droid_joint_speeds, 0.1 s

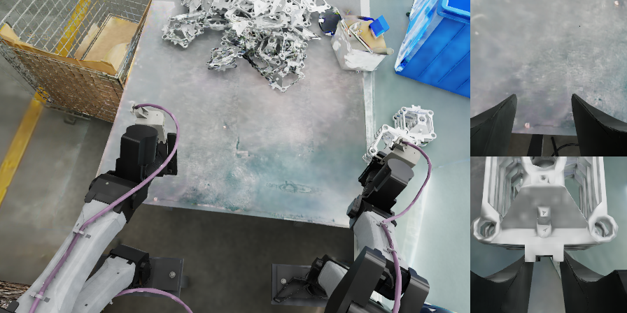R joints -28 72 22 23 3 0, 297 -395 88, 76 -45 -46, -51 -86 2, 27. L joints -15 56 40 -27 -11 -9, 278 185 154, 75 -1 -66, -1 -100 0, 58. Camera -24 -14 875, 39 2 -92, 5 -100 1

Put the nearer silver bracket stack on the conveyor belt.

[-0.61, 0.22, 0.11, 0.09, -0.34, -0.19, 1.00, 0.00, 0.00, 0.00, 0.00, 0.00, 0.00, 0.33]
